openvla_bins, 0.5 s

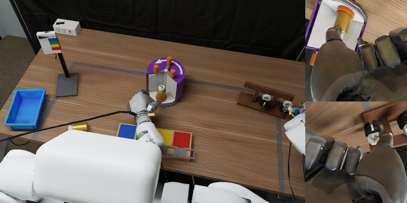R 575 30 1174, -12 3 99, -98 17 -13, 57, tips -27 -123 246, -24 -194 247, -3 -139 141, 17 -141 135, 35 -148 125. L 1 -14 1256, 43 -5 90, -80 -48 35, 45, tips -64 138 225, -62 194 226, -30 149 127, -9 151 124, 10 157 116. Camera 1093, 0 -58 -81

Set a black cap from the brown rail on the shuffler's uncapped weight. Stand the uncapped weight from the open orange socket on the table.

131 127 128 128 109 104 155 128 128 128 128 128 128 128 128 128 128 128 128 128 128 128 129 132 132 128 130 124 127 128 128 128 128 128 128 128 128 128 128 128 128 128 128 128
